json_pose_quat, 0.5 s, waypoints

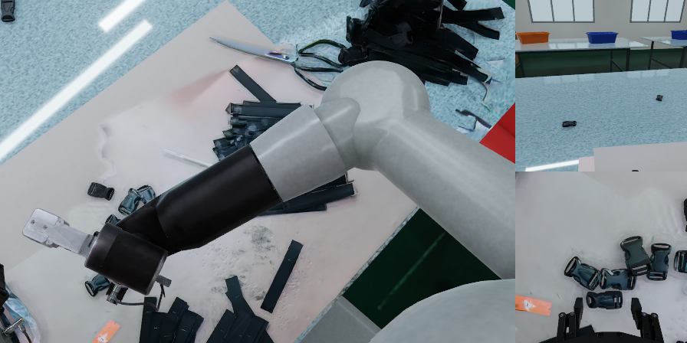R 431 62 31, 22 8 -97, 32 -95 0, 60. L 561 221 147, 94 -16 -29, -16 -99 2, 69. Camera 179 30 985, 21 -23 -95, -74 -68 0
{"right": {"position": [0.431, 0.062, 0.031], "rotation": [0.019, -0.980, -0.163, -0.116], "gripper": 0.060}, "left": {"position": [0.561, 0.221, 0.147], "rotation": [0.056, 0.799, -0.061, 0.595], "gripper": 0.069}}

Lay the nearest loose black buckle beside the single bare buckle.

{"right": {"position": [0.431, 0.065, 0.013], "rotation": [0.017, -0.980, -0.161, -0.112]}}
